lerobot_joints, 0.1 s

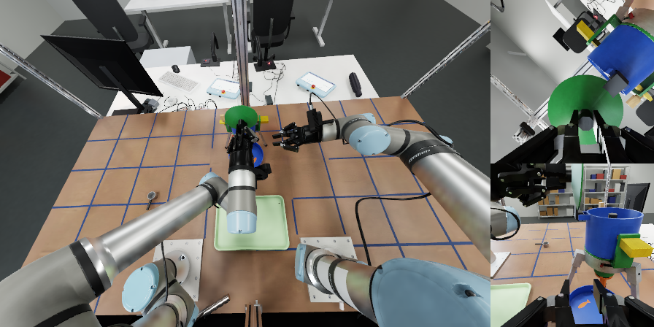R joints 73 -86 109 -80 -23 -126, 512 -128 309, 7 94 -34, 100 -8 0, 32. L joints -131 -106 -117 43 129 135, 492 6 439, 100 -2 1, 2 71 -70, 21. Camera 182 -19 813, 41 4 -91, -2 -100 -5
{"right_j1.pos": 73.3, "right_j2.pos": -86.4, "right_j3.pos": 109.3, "right_j4.pos": -79.6, "right_j5.pos": -22.6, "right_j6.pos": -125.6, "right_grip.pos": 37, "left_j1.pos": -130.7, "left_j2.pos": -105.5, "left_j3.pos": -116.7, "left_j4.pos": 43.3, "left_j5.pos": 129.4, "left_j6.pos": 135.3, "left_grip.pos": 24}

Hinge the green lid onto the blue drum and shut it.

{"right_j1.pos": 73.3, "right_j2.pos": -86.4, "right_j3.pos": 109.3, "right_j4.pos": -79.6, "right_j5.pos": -22.6, "right_j6.pos": -125.6, "right_grip.pos": 36, "left_j1.pos": -130.4, "left_j2.pos": -102.7, "left_j3.pos": -115.8, "left_j4.pos": 33.7, "left_j5.pos": 129.6, "left_j6.pos": 131.6, "left_grip.pos": 0}
